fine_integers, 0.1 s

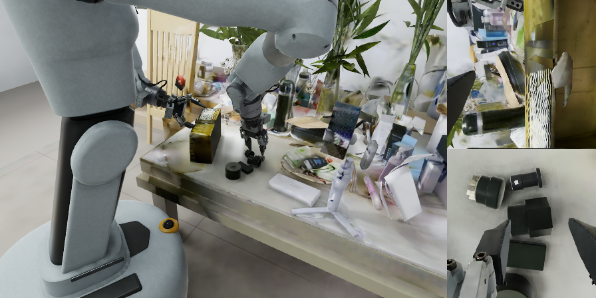R 472 -32 69, 28 12 -95, 38 -92 0, 50. L 360 176 133, 61 -73 -29, -23 19 -95, 98. Camera -49 -720 631, 41 73 -54, 87 -49 0
47163,-3218,6854,-29885,-5916,-4644,4997,36013,17573,13320,-8270,21060,-15862,9806

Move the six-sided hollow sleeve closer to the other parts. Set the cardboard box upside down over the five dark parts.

47592,-4892,7298,-30595,-3739,-4291,5047,35807,17292,15022,-9207,22405,-14742,9840
